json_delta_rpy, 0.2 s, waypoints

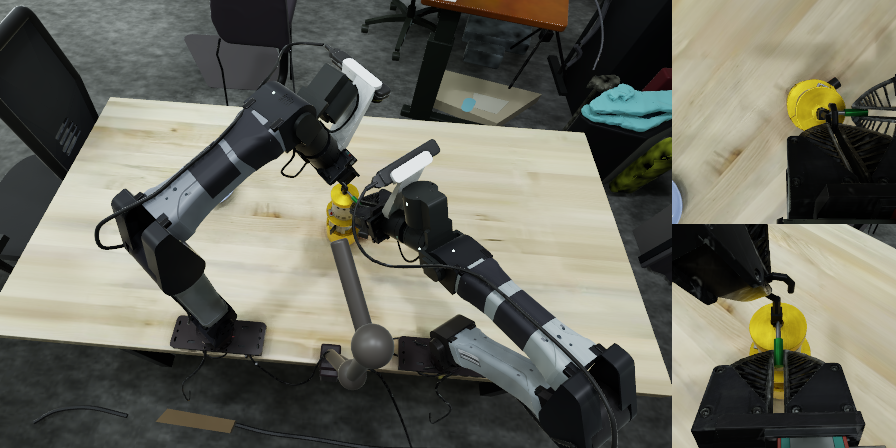R 263 -32 197, 64 61 -46, 69 -73 0, 8. L 291 4 254, 31 -33 -89, -74 -68 -1, 6. Camera -170 -8 846, 50 3 -87, 9 -100 2

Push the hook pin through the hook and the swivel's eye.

{"right": {"position": {"x": 4.9, "y": 4.3, "z": -2.7}, "rotation": {"roll": -0.6, "pitch": 0.8, "yaw": 0.2}, "grip": 0.02}, "left": {"position": {"x": -1.0, "y": -1.6, "z": 0.2}, "rotation": {"roll": -0.9, "pitch": 0.0, "yaw": -0.3}, "grip": 0.00}}
